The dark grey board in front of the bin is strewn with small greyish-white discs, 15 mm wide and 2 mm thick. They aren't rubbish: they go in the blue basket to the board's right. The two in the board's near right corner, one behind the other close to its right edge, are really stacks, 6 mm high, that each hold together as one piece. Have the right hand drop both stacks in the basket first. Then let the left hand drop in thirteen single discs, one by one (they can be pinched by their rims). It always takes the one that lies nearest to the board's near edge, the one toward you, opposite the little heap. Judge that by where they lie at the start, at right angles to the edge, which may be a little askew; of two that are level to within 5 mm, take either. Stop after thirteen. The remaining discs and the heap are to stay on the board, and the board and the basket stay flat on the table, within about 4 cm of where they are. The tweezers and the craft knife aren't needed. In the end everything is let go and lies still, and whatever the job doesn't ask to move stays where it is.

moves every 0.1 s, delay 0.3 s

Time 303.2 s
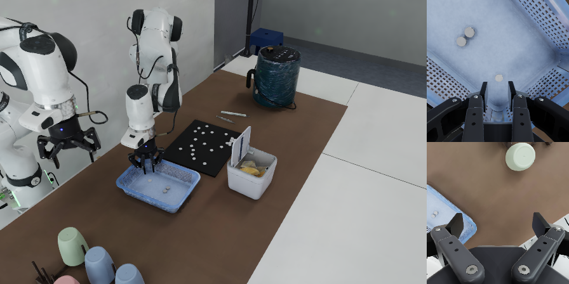C538 R407655424500600502404501470088e309589492 L442718488501600499405501469030e443615604

L537492601501504503500
L537497606500504503500
L536499608500503502500
L535499607500503501500
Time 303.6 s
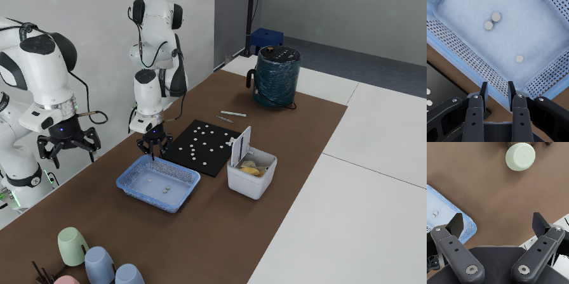C538 R407655424500600502404501470088e309589492 L452710503502600500404502471030e442605617

L533499603
L533498600498503501500
L531498593498503501500
L529498587497502501500
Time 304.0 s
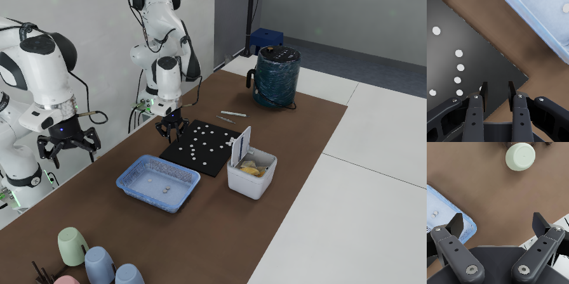C538 R407655424500600502404501470088e309589492 L465710531501600502403501474030e438594635

L524503575497502500500
L519508566497502500500
L513523552497502501500
L509536542497501501500
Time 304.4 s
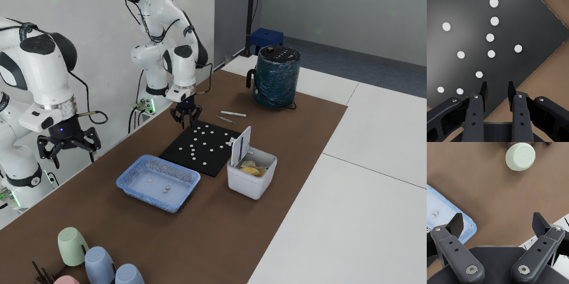C538 R407655424500600502404501470088e309589492 L477710555501600503403501476030e431590648

L505545530497501502500
L502550522
L500543514
L499535507
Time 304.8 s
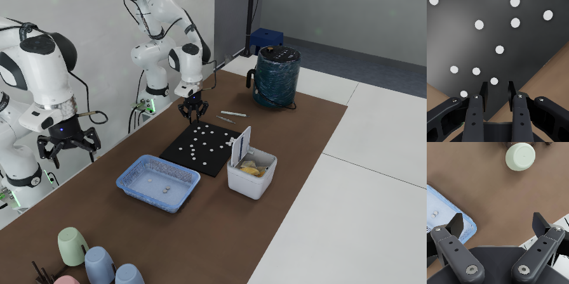C538 R407655424500600502404501470088e309589492 L482718568502600501403502478030e428589653

L500523504
L501514503
L502508503
L502505503
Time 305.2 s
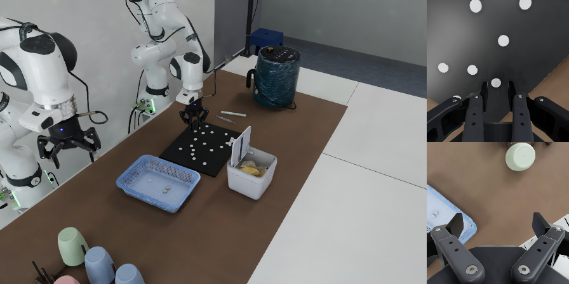C538 R407655424500600502404501470088e309589492 L481727570501600501402501478030e431589650

L502504504
L502505504
L502505504
L502505504
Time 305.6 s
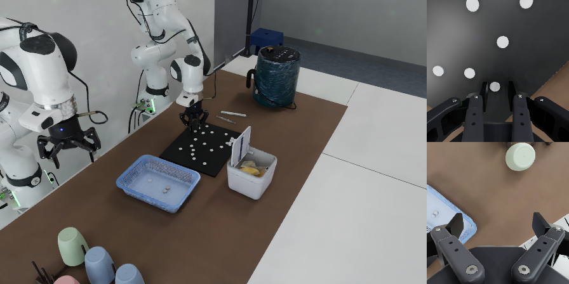C538 R407655424500600501404501470088e309589492 L481729570501600501402501478030e433590649

L502505504
L502505504
L501505504
L500504503
L498502501
L498500499
L498499499
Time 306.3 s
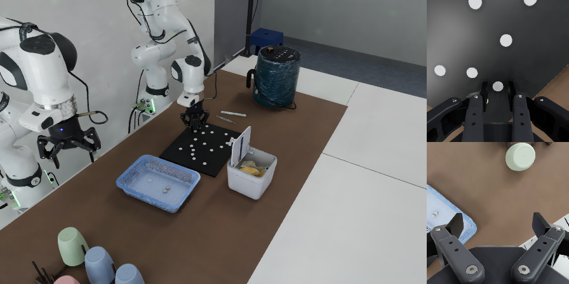C538 R407655424500600501404501470088e309589492 L482730571501600500402501479030e433590648

L498499499
L498499499
L498499499
hold
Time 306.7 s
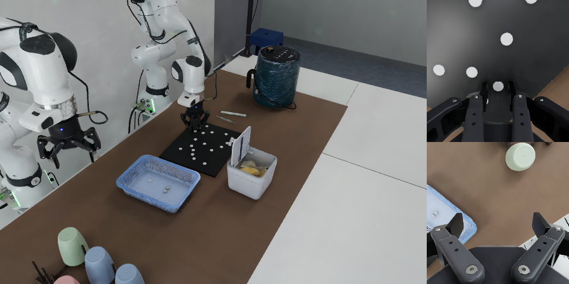C538 R407655424500600501404501470088e309589492 L482731571500600500402500478030e433590648

hold
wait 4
L500499501501500500470
L500499501500500500470
L500499501501500500470
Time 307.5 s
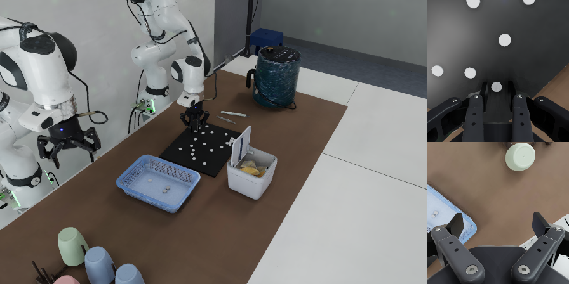C538 R407655424500600501404501470088e309589492 L481731571500600500402500478030e433590648

L500500501501500500485
L500500501501500500487
L500500501501500500487
L500500501501499500487
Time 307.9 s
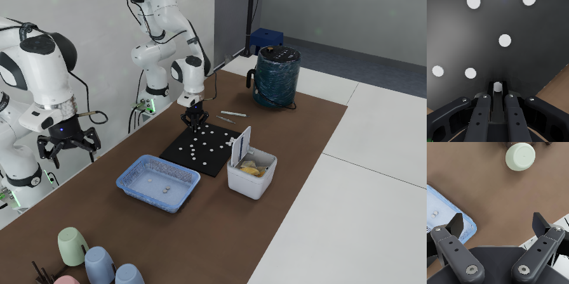C538 R407655424500600501404501470088e309589492 L482731571500600500402500478013e433590648

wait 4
L500496501
L501492500
L499475497
L499458493
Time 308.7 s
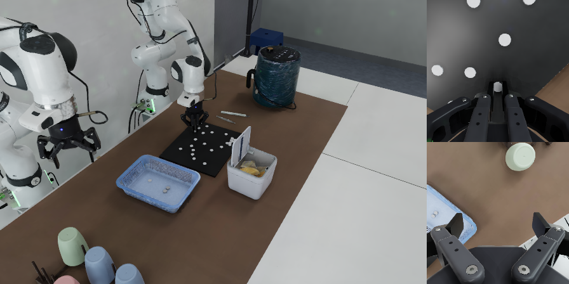C538 R407655424500600501404501470088e309589492 L481731571500600500403500478013e433590648

L492442475
L485433459498500498490
L473444437497500498490
L465460422
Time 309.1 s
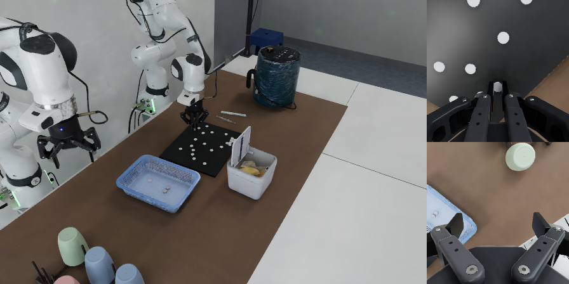C538 R407655424500600501404501470088e309589492 L481724570499600503403499478013e431589650

L462481413
L463496408
L467506405
L469510401501501503490
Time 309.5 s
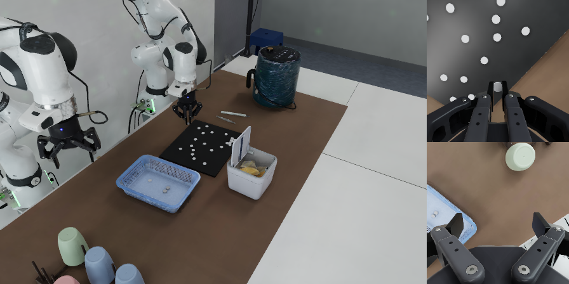C538 R407655424500600501404501470088e309589492 L471708553502600500403502477013e428590650

L471511400501501503490
L471510401
L473508406
L474507411
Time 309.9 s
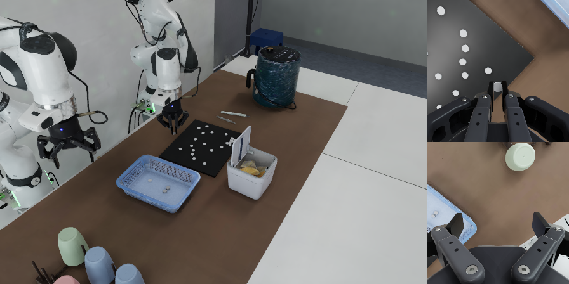C538 R407655424500600501404501470088e309589492 L459707528502600500403502478013e435594637

L478510421
L481513429
L487525441
L491535451
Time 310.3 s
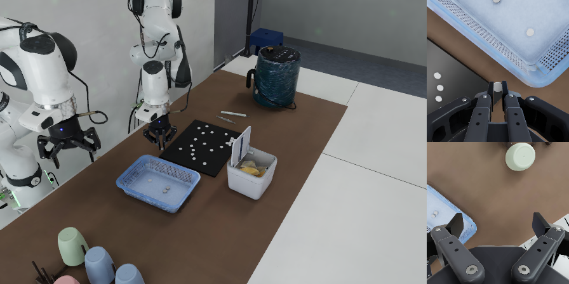C538 R407655424500600501404501470088e309589492 L450708505500600500402500478013e442603619

L496540463
L499541472
L501530479
L503518483
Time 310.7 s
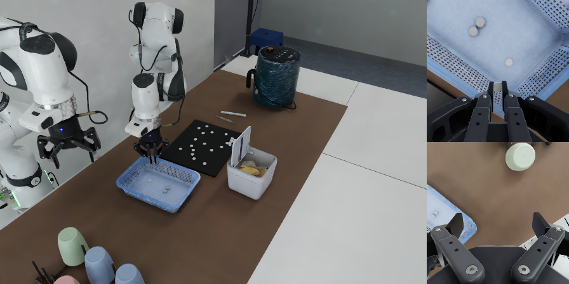C538 R407655424500600501404501470088e309589492 L445714493499600501402499478013e444612609

L504509485498500498490
L504503487497500498490
L504503488498501498490
L504504490498501498490
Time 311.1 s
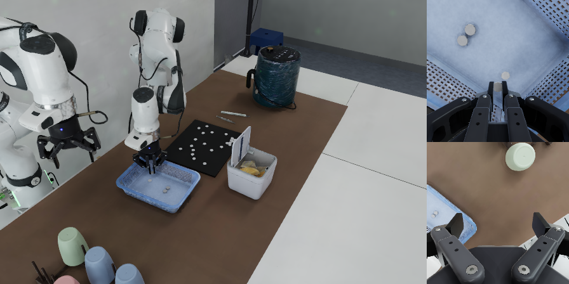C538 R407655424500600501404501470088e309589492 L444722490498600502403499478013e445618603

L503505490498501498490
L502505491
L501505493
L501504495
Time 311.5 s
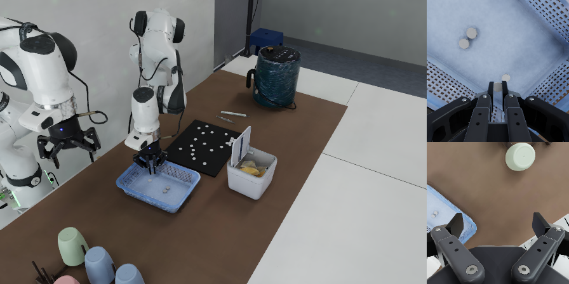C538 R407655424500600501404501471088e309589493 L444722489499600501403499478013e445618602

L501502498
hold
L501498501
L500498501
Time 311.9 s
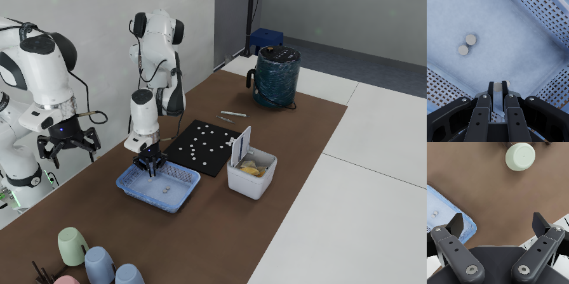C538 R407655424500600501404501471088e309589493 L445723487500600500402500478013e445619601

L500498502
L500498502
L500499502
L500499502
L500499502
L500499502
L500495502500500500521
L500492502500500500521
L501478505500501500521
L503466509500501500513
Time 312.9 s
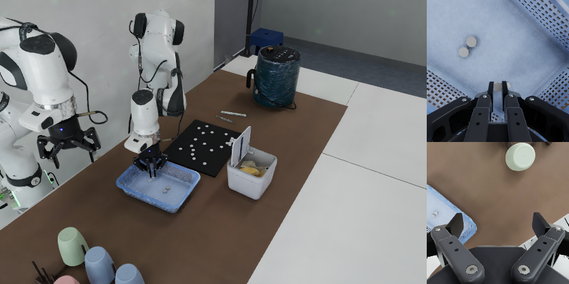C538 R407655424500600501404501470088e309589493 L445723486500600500402500478013e445619601

L510460526501503500500
L516459544501506500500
L524471568502509501500
L529483588502510502500
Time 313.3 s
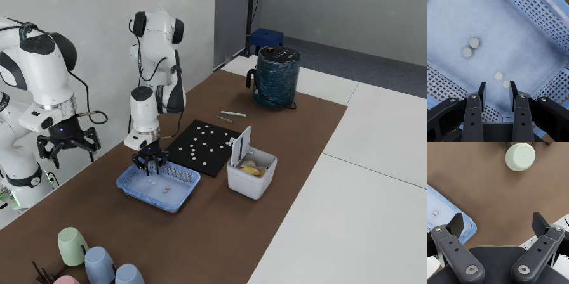C538 R407655424500600501404501470088e309589493 L446717486501600499402501478034e445616604

L532493601502511503500
L533499606501512502500
L532501608500512502500
L530500606499512501500
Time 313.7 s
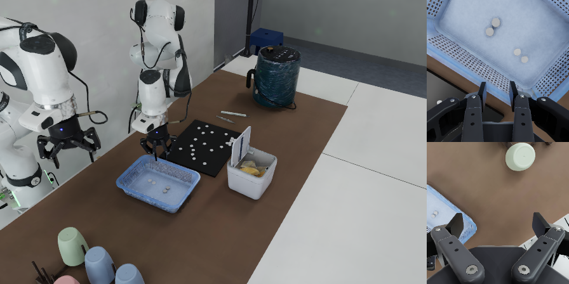C538 R407655424500600501404501470088e309589493 L456709502502600500401502488034e444606616

L529499604499511501500
L530498602499511500500
L530498598498511500500
L529498594498510500500
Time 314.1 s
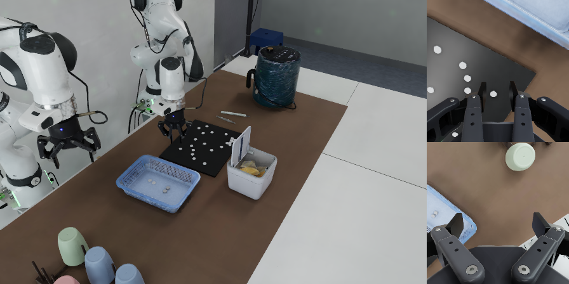C538 R407655424500600501404501470088e309589493 L466710526500600501400500499034e440596632

L526499585497509500500
L522499576497508500500
L517509563497507501500
L512519553497506501500
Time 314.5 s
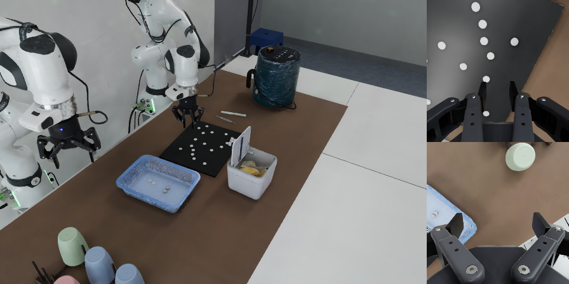C538 R407655424500600501404501470088e309589493 L479710556500600503401500512034e430590649

L507534539497505501500
L504546530497504501500
L501548520497502501500
L500547512
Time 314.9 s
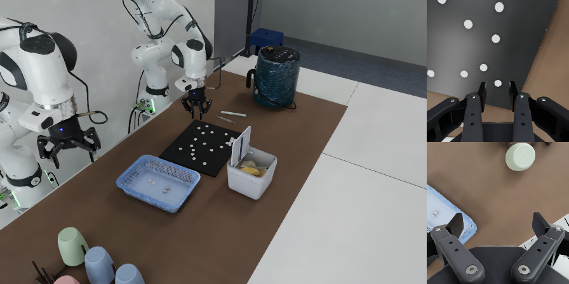C538 R407655424500600501404501470088e309589493 L485713571501600502402501519034e426589656

L500535506
L501525502
L502515501
L502508501
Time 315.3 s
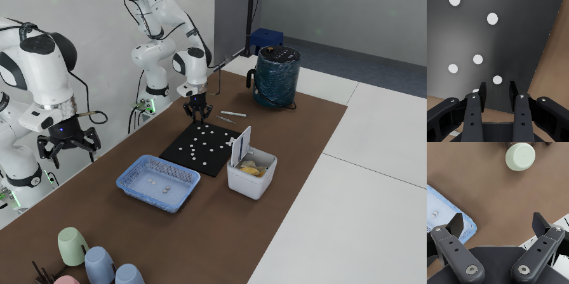C538 R407655424500600501404501470088e309589493 L485726578502600500402501521034e428589654

L502505502
L503504502
L503505502
L502505502
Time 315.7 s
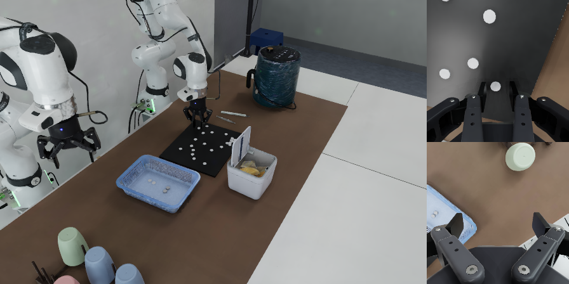C538 R407655424500600501404501470088e309589493 L485729578501600500402501521034e431589651

L502505502
L502505502
L502505502
L502505502
L501504502
L499502501
hold
L498499499
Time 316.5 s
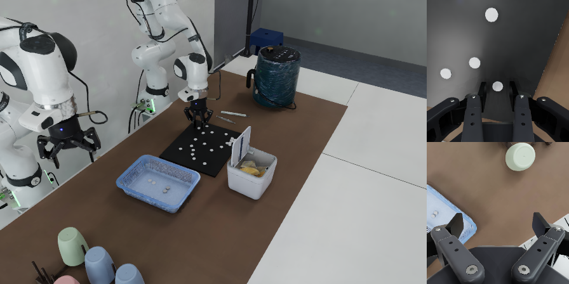C538 R407655424500600501404501470088e309589493 L486730578501600500402501521034e432589651

L498499499
L498499499
L498499499
hold
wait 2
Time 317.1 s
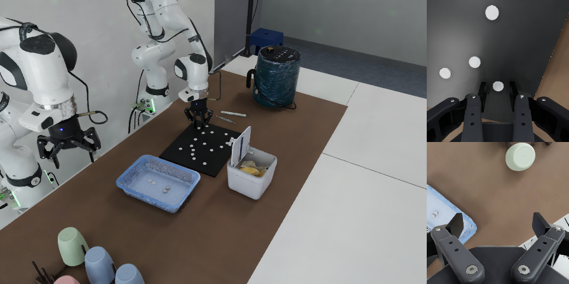C538 R407655424500600501404501470088e309589493 L486731578500600500402500521034e432589651

hold
hold
L500499501500500500466
L500499501500500500466
L500499501500500500466
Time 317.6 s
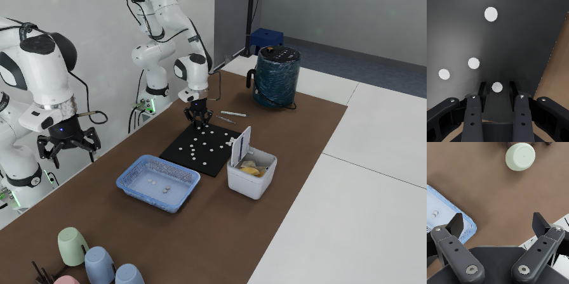C538 R407655424500600501404501470088e309589493 L486731578500600500402500521034e432589651

L499497502501500500481
L499497502501500500487
L499497502501500500487
L500497502501500500487
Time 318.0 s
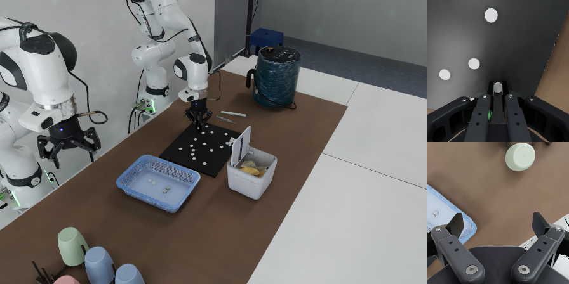C538 R407655424500600501404501470088e309589493 L486731578500600499402500521013e432589651

L500497502
L500497502
L500497502
L500497502
L501493501
L501490500
L500474496
L499459492
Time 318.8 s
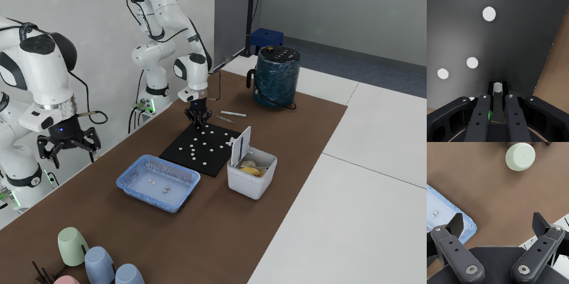C538 R407655424500600501404501470088e309589493 L485730578500600500402500521013e431589651

L492445475
L485438458
L474451436
L468467420
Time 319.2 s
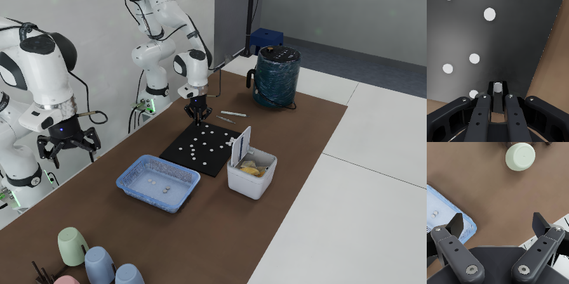C538 R407655424500600501404501470088e309589493 L485722578500600501402500522013e427589654

L464487410
L466501405
L469511402501499503490
L473516399502499503490
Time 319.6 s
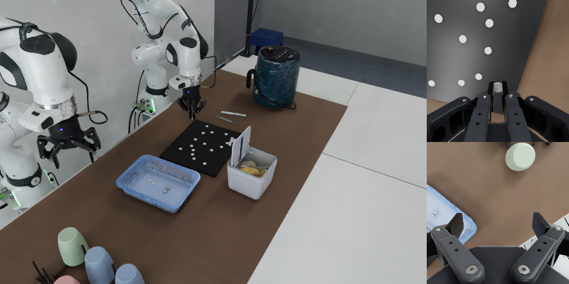C538 R407655424500600501404501470088e309589493 L478707563503600499403503522013e424589656

L474517398502499503490
L474517397502499503490
L475516400502499502490
L475515403
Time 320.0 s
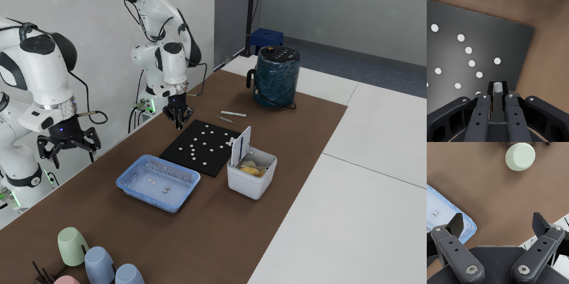C538 R407655424500600502404501470088e309589493 L464705535502600498403502522013e433592642

L478515410
L480516416
L486525428
L490533437
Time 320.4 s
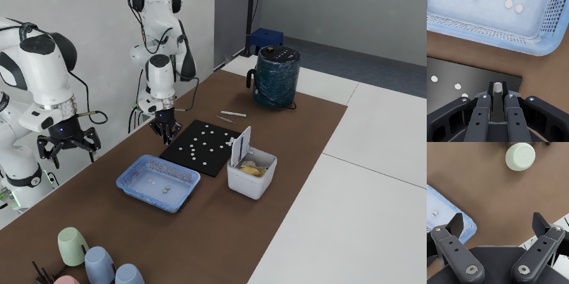C538 R407655424500600502404501470088e309589493 L456705512501600499403501523013e441599626

L496545450
L499554459501497499490
L502551470501498499490
L504544477
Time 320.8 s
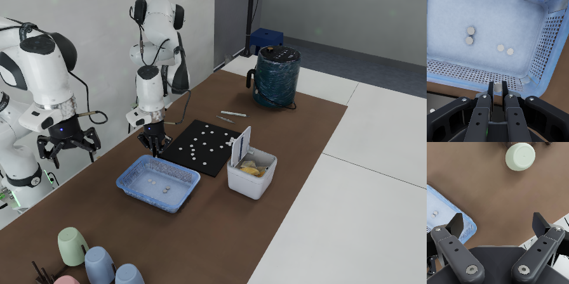C538 R407655424500600502404501470088e309589493 L448707494499600499403499523013e445609612

L506532482
L507522486499498497490
L507516488499498497490
L506515489499498497490
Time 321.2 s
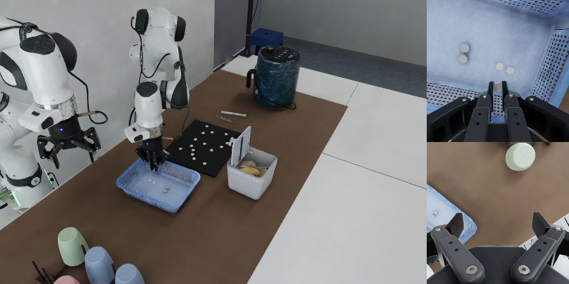C538 R407655424500600502404501470088e309589493 L447718488497600501403497523013e446617604

L506515490500498497490
L506516491500498497490
L504516491
L502513492
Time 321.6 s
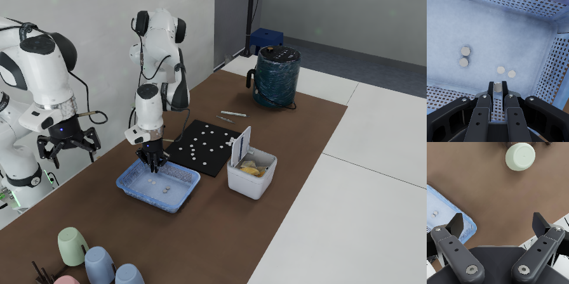C538 R407655424500600502404501470088e309589493 L447718487498600500403498522013e447619603

L501508494
L501502497
L501497499
L501495501
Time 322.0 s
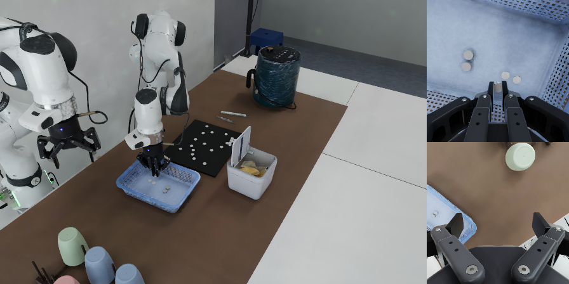C538 R407655424500600502404501470088e309589493 L448723485500600501402500521013e447621601

L500496503
L500498504
L500498505
L500498505
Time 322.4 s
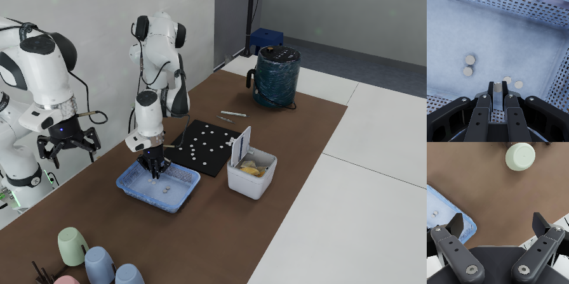C538 R407655424500600502404501470088e309589493 L448723484500600500402500521013e447622600

L500498505
L500498505
L500498505
L499499505
L499499505
L499500504
L500497503500500500521
L500494502500500500521
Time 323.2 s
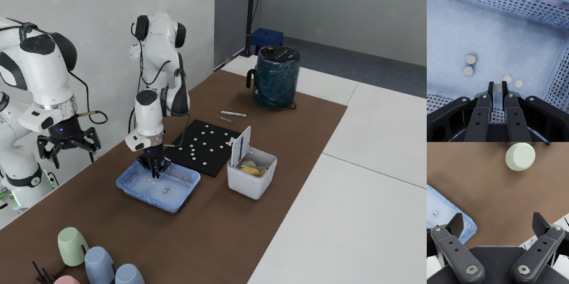C538 R407655424500600502404501470088e309589493 L448722484500600500402500521013e447622600

L502482504500499500521
L503471507500498500513
L508466524500493501500
L513465540500488501500
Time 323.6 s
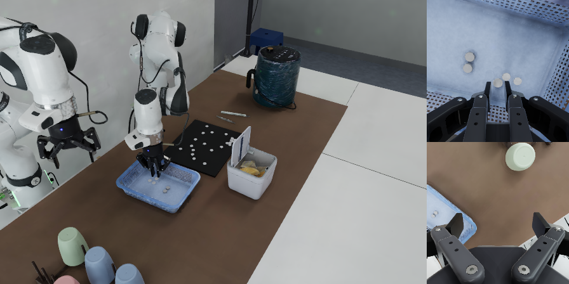C538 R407655424500600502404501470088e309589493 L448721485500600500402500521026e446620601

L518475563500483502500
L522485579499479503500
L523494586498477503500
L523499589498476502500
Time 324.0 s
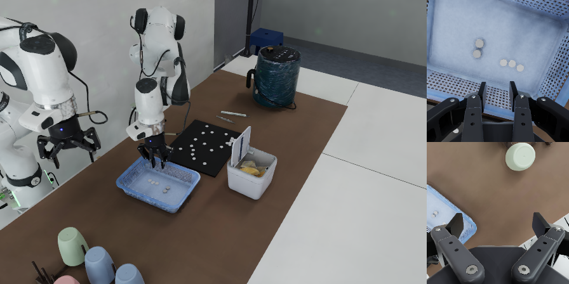C538 R407655424500600502404501470088e309589493 L452712491503600501401502515034e445614607

L520501582498477501500
L517501574497478501500
L513510559497482501500
L510519547496484501500
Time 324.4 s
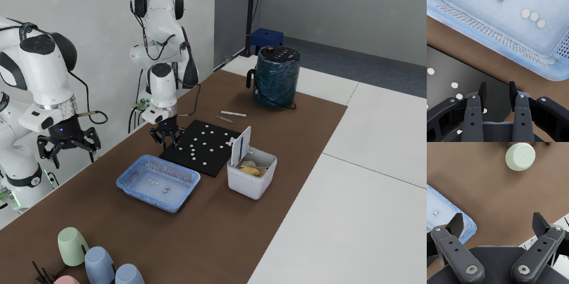C538 R407655424500600502404501470088e309589493 L460710514501600503400501494034e443601623

L506534532496488502500
L503545520496490502500
L501545508496493503500
L500541499497495503500
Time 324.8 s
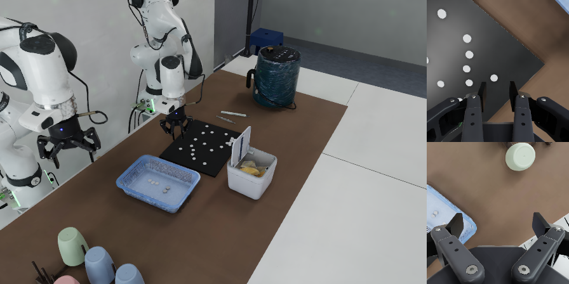C538 R407655424500600502404501470088e309589493 L466714534502600503403503477034e438594635

L500529491497497502500
L501519486497498502500
L502512484497499501500
L503507485
